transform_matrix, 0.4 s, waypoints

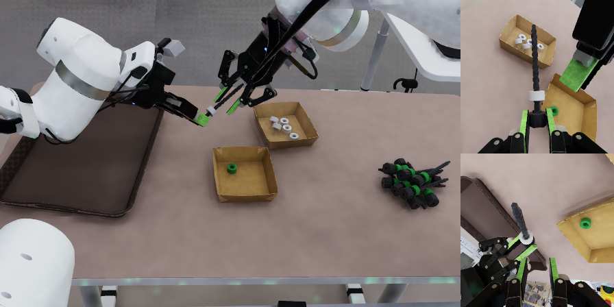R 506 112 151, -14 57 -81, -60 -70 -39, 34. L 515 168 100, 7 -80 -60, -78 -42 46, 25. Camera -256 197 709, 73 -10 -67, -7 -99 8
right matrix: 0.788 -0.600 -0.138 0.506 -0.435 -0.701 0.565 0.112 -0.436 -0.386 -0.813 0.151; gripper: 0.034
left matrix: 0.621 -0.781 0.068 0.515 -0.437 -0.417 -0.797 0.168 0.650 0.465 -0.601 0.100; gripper: 0.025

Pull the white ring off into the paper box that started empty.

right matrix: 0.804 -0.578 -0.143 0.512 -0.407 -0.709 0.576 0.133 -0.434 -0.405 -0.805 0.153
left matrix: 0.624 -0.778 0.066 0.515 -0.437 -0.418 -0.796 0.169 0.647 0.468 -0.602 0.097; gripper: 0.000
